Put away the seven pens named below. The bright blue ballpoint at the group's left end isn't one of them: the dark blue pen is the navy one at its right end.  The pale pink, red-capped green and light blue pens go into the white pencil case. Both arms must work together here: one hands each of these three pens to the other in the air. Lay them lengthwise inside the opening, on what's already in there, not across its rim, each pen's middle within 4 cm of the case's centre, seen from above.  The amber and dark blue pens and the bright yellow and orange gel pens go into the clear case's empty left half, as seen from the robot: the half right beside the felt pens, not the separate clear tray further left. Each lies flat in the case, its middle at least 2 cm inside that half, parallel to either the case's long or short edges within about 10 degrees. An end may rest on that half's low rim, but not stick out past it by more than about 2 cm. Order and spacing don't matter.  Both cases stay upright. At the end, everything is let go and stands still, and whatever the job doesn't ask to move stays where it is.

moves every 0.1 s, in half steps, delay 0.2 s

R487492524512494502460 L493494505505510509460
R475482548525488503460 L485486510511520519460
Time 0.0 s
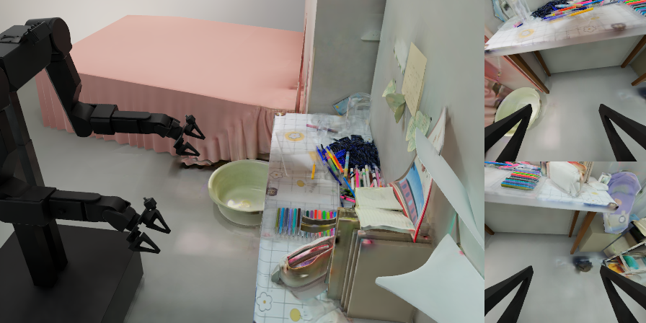C535 R443757515583552479484486402099e325734527 L461758650583555496486514402099e346734674

R470464557528486498460 L487470524516524516460
R464470560531488502471 L488464528518524516460
R476478542518492501487 L496472515512516510473
R478476546520492499500 L499468508509518509490
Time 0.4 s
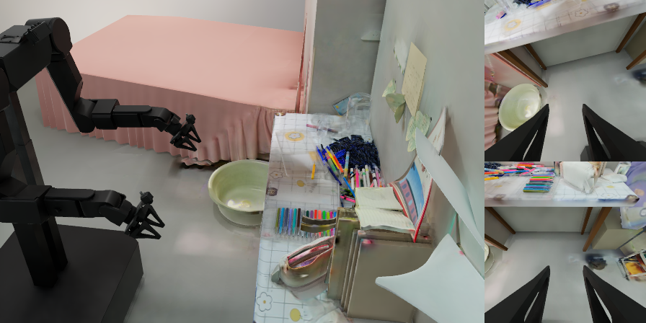C535 R439753525582557496493503400044e322734527 L456758652573567490472517406041e347731680

R470476555529488502500 L489474508512524516500
R474482542520492499500 L497474521513516508500
R476480542520492499500 L499470520511516508500
R470476555529488502500 L487474510513524518500
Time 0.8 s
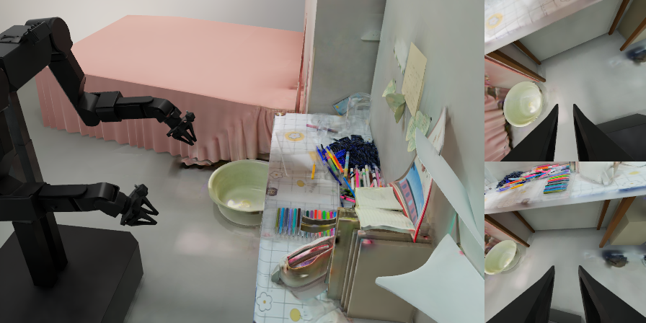C535 R434749534581558511500519402035e318735530 L453755654564576486458519411021e350728688

R476480542520492501500 L498474516514516510500
R476482542520492501500 L501470520513516508500
R470476555529488502500 L486478512513524518500
R474482542520492501500 L496478517512516510500
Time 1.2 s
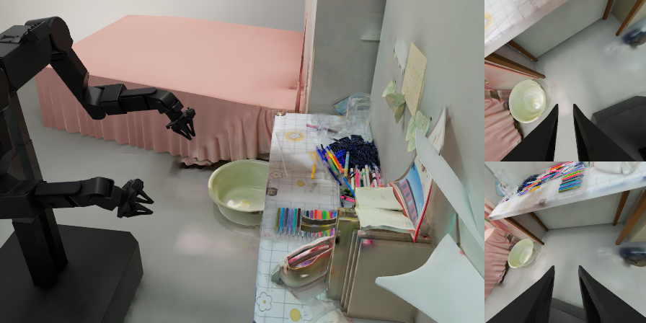C535 R430745543579556526507534406035e316736533 L451751656553583484445519419021e354724694

R476482544520492501500 L501476524514514510500
R470476555529488502500 L484482514515522520500
R476482542520492501500 L497482519512516510500
R474482542520492501500 L497482525514514510500e533448550
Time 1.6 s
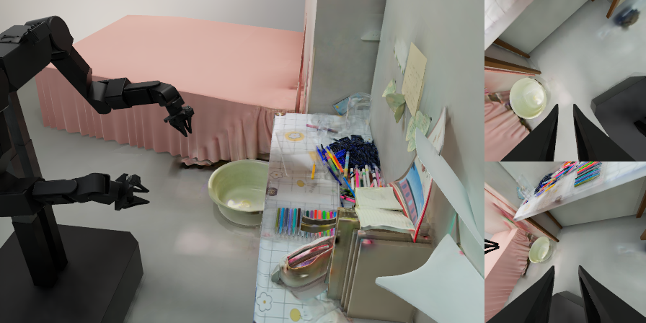C535 R425741553575552542513550415035e313736536 L447748657539590483431517429021e359719699

R469476553529488502500 L483488523515522522500e541436557
R476482542520492501500 L494486531518518514500
R474482544521492503500 L500482526514514512500
R468476557529488504500 L482488519515522520500e540440537
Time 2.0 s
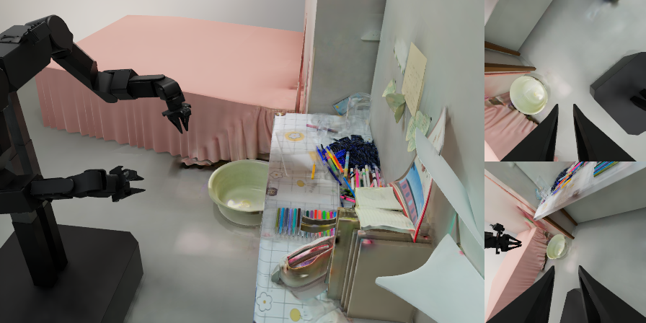C535 R421737562570544555518564425035e311736539 L444745659527595485421513441021e365710707

R474482546520492501500e483500507 L495488519512514512500e536434541
R474484546520490501500e484498500 L498482541520514511500
R466476556527484502500 L486484526517520520500
R473488536517490504500 L492488517512516512500e539424531
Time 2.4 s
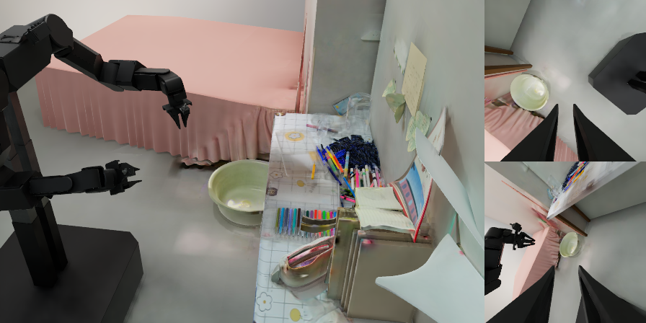C535 R417734570567537565520574436035e309737543 L442742660516598489413509451021e371702712

R475488538516492502500 L499486535515510508500
R476482546520490501500e488498500 L494492527512510510500
R476484546519490503500e487498496 L496494515507510509500
R478490531512490502500 L499492518507506507500e522450513
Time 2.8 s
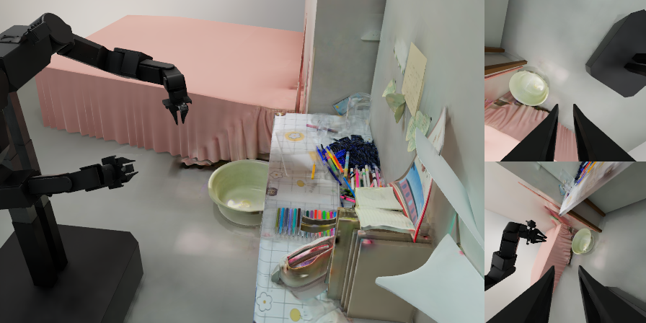C535 R412730579560526575524584452035e307737544 L439739663504600496407502462021e378689717

R481492519508494501500 L501494522507502503500e516454514
R482496519508496501500 L503496520506500501500
R483494521508494501500e490498485 L502500512
R487494520508496501500e493498481 L501498508e511468506
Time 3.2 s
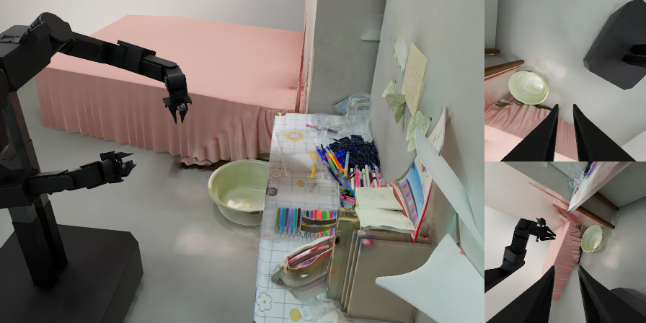C535 R410728584557520580525588460035e306736545 L438739664500600498406500467021e382682718

R486498514504494501500 L503498508e513458508
R485500506502496502500 L503494520506500499500
R485500508504496501500 L502496514
R485500508 L499498508
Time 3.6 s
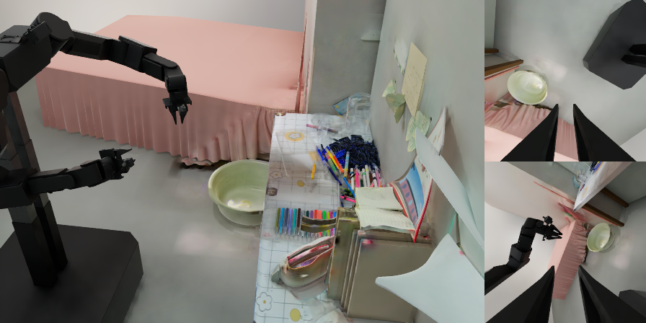C535 R408726588555515582526591467035e306736544 L438739664499600498406499467021e384678719

R490502503e495498482 L501498508e509470505
R492502503e495498482 L501498508e509470505
R490504499 L502492516
R493504495 L501494510
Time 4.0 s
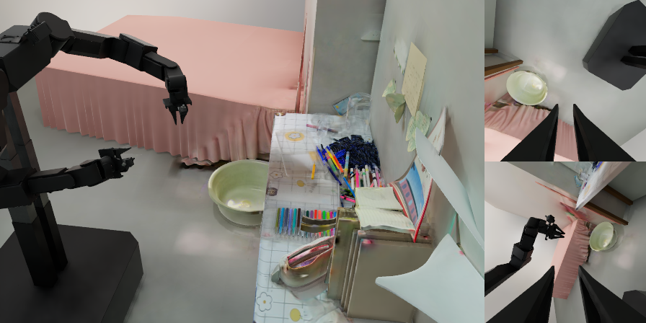C535 R408725590554513583525592470035e305736544 L438740663499600497406498466021e385675719

R493502495 L501494508
R493502495 L501494508
R493502495 L501494508
R493502495 L501494508
R493502495 L501494508
R496504499 L503494506
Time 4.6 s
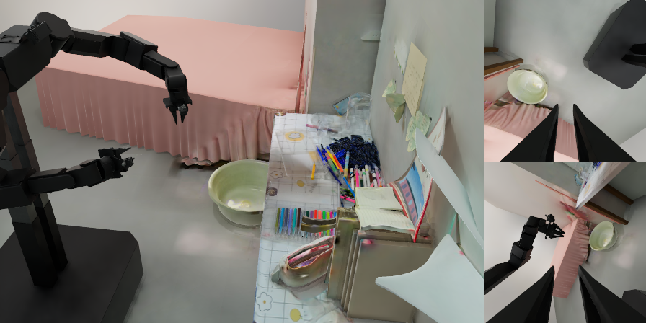C535 R407725590553513584526592469035e305736543 L438739664499600499406499466021e386674720

R496504501 L502496502
hold
hold
hold
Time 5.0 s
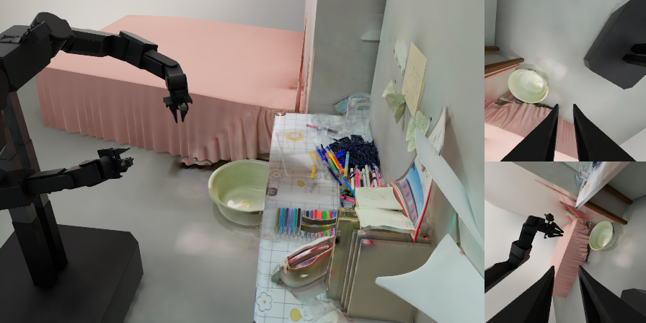C535 R407725589553514584526592469035e305736542 L438739665500600499406500466021e386672720

Le510472503
Le522444501
L501498508e528430498
L497500508e527432494
L495504507e529434488
L495504507e528436484
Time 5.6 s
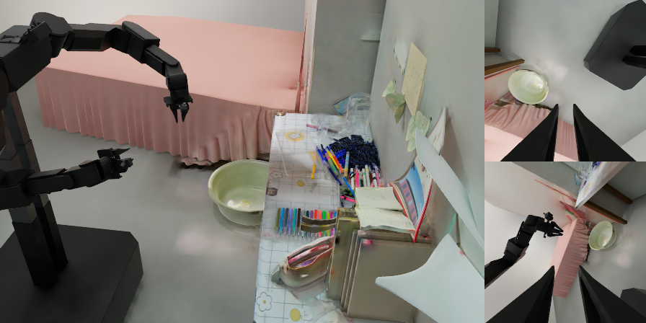C535 R406726589553514584525592469035e305736542 L439738665500600498406500465021e390663720

L495502509e518458487
L497502507
L496506501
L496504499
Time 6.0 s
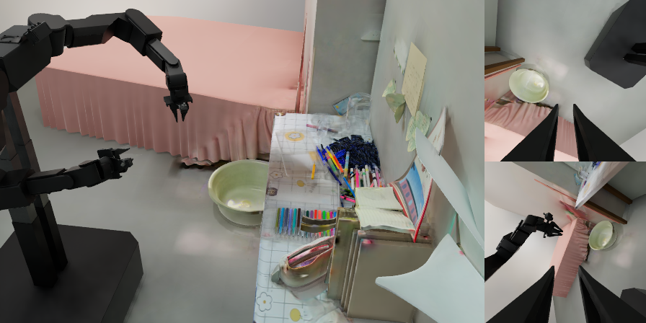C535 R406726589553514584525592469035e305736542 L439738665500600500406500466021e394652717

L498504498
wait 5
B505501498
B510501497
B515502497
B519503497
B520503496
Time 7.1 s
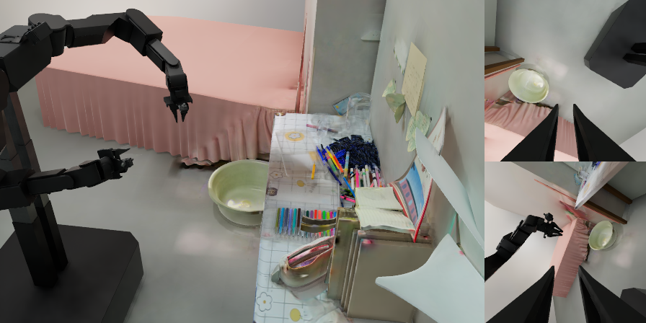C535 R407726589553514584525592469035e305736542 L439738665500600500406500466021e396652717

B520503496
B520503497
B520504497
B520504497
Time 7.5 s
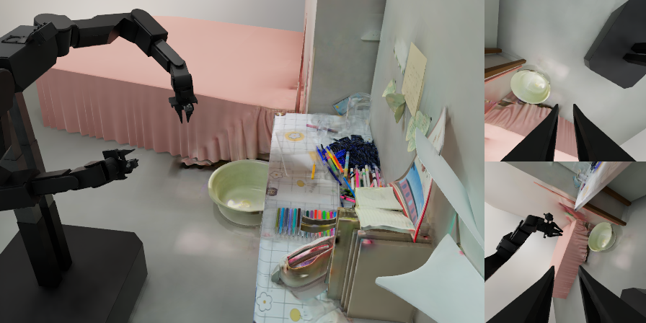C535 R411726588553514583525592469035e309736541 L444738664500600500406500467021e400652716

B520504497
B520504497
B520504496
B520504496
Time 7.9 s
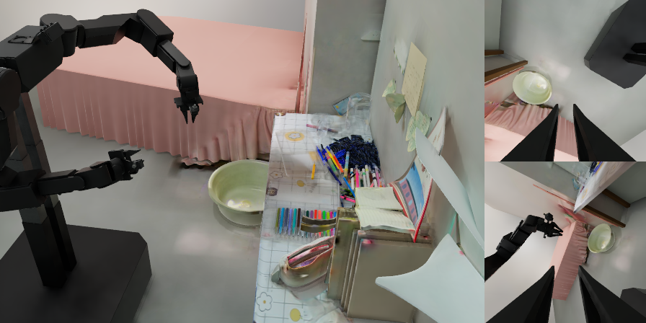C535 R416726587554514583525592469035e314736541 L449738663500600500405500468021e407652715

B520504496
B520503496
B520503497
B520503497
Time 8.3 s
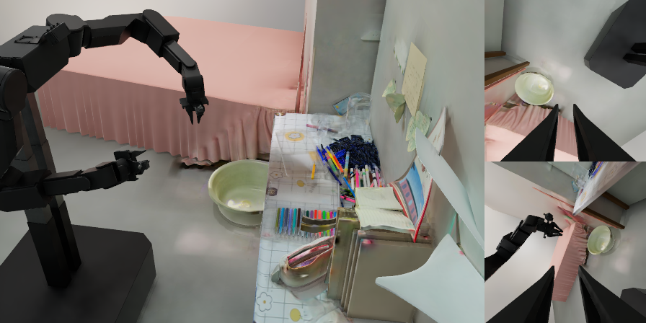C535 R421726587555514583525592468035e318736541 L454738662500600500405500468021e412652715

B520504497
B520504497
B520504497
B520504497
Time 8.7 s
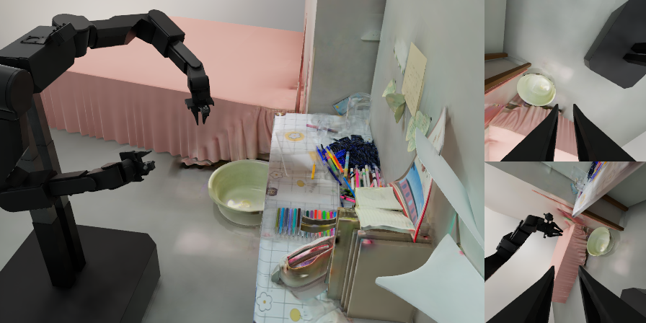C535 R425726586555514582524592468035e322736541 L459738661500600500405500469021e417652714

B520504496
B521504496
B521503497
B521503497
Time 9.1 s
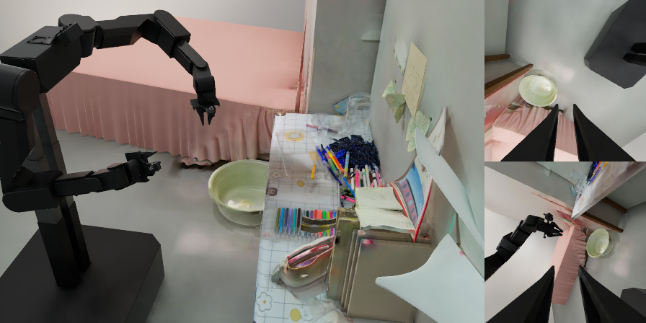C535 R430726585556514582524592468035e327736541 L465738660500600500405500470021e423652713

B520503497
B520504496
B520504496
B520504497
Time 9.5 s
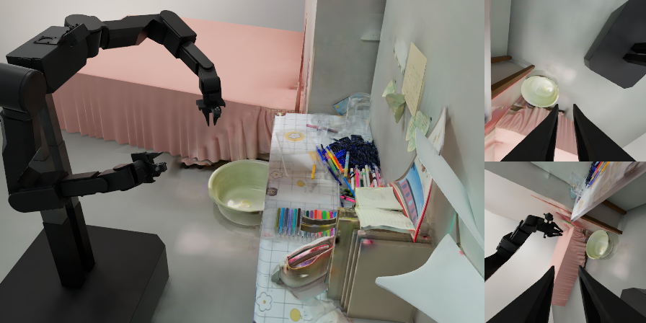C535 R436726584556514581524592468035e332736540 L471738658500600500405500470021e429652712

B520504497
B520504497
B520504496
B520504496
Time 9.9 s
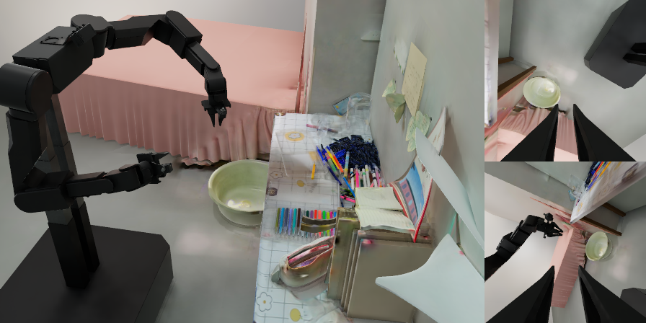C535 R440726583557514581524592468035e336736540 L476738657500600500404500471021e434652711

B520503496
B520503497
B520503497
B520504497
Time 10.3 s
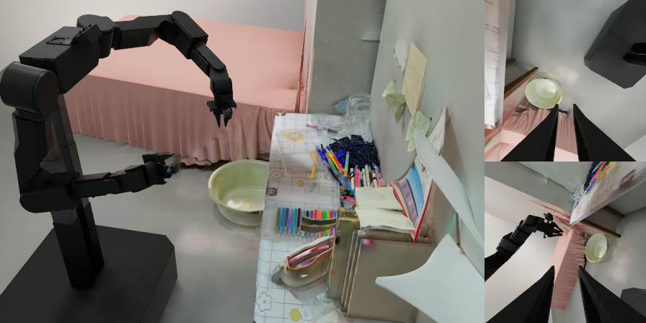C535 R445726582557514581523592468035e340736540 L481738656500600500404500472021e440652710

B520504497
B520504496
B520504496
B520504497
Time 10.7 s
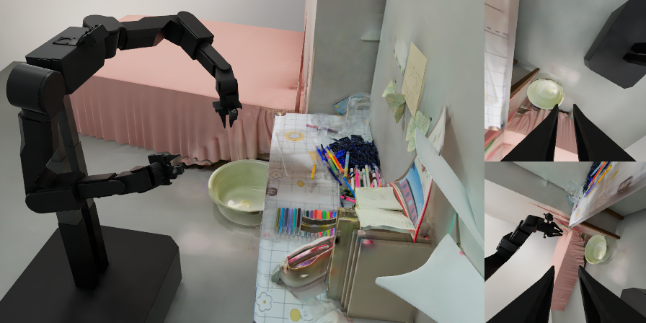C535 R449726581558514580523592467035e345736539 L486738655500600500404500472021e446652709

B520504497
B520504497
B520503496
B520503496
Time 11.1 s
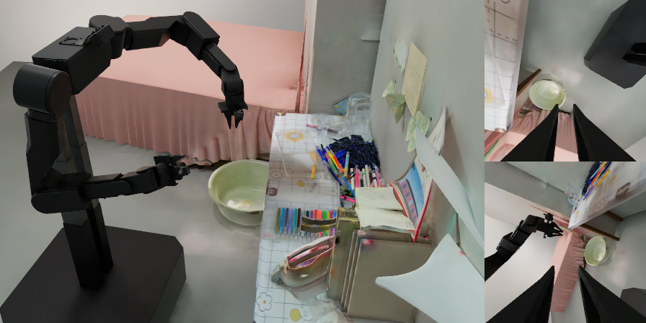C535 R455726579559514580523592467035e350736539 L492738653500600500404500473021e452652708

B520503497
B520504497
B520504497
B520504497
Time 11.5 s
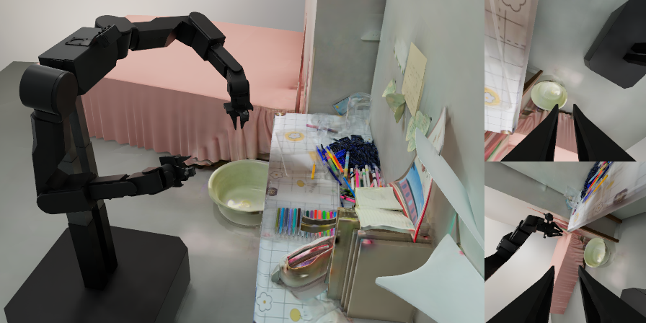C535 R460726578559514579523592467035e354736538 L497738652500600500404500474021e458652707

B520504496
B520504496
B520504497
B520504497
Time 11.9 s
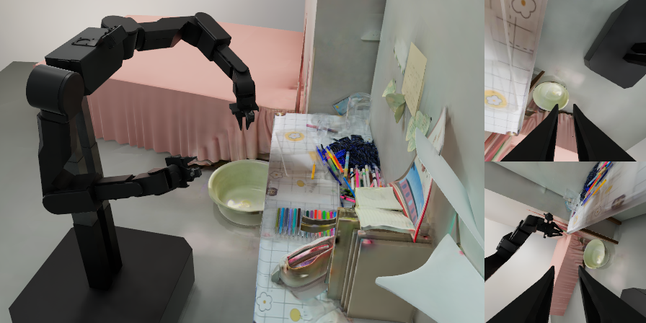C535 R464726577560514579523592467035e359736538 L503738650500600500403500474021e463652706

B520504497
B520503496
B520503496
B520503497
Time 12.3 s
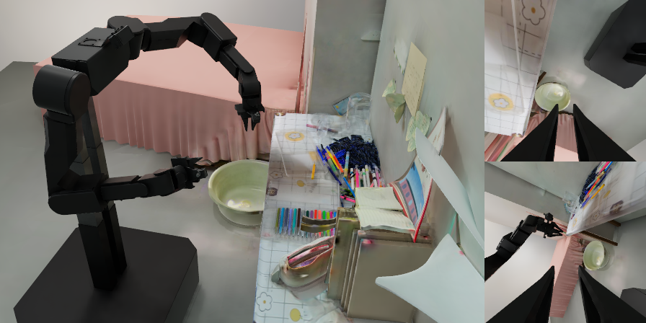C535 R469726576560514579522592467035e363736538 L508738649500600500403500475021e469652704

B520504497
B520504497
B520504497
B520504496
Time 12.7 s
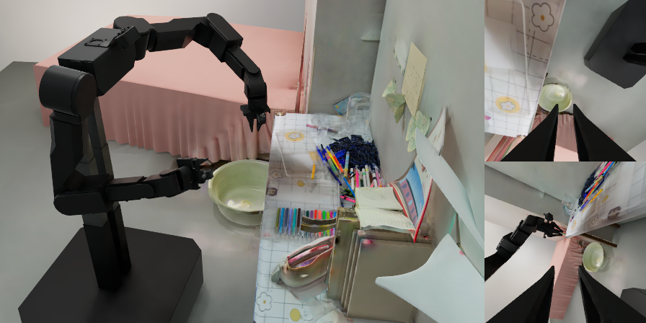C535 R474726575561514578522592467035e368736537 L513738647500600500403500476021e475652703

B520504496
B520504496
B520503497
B520503497
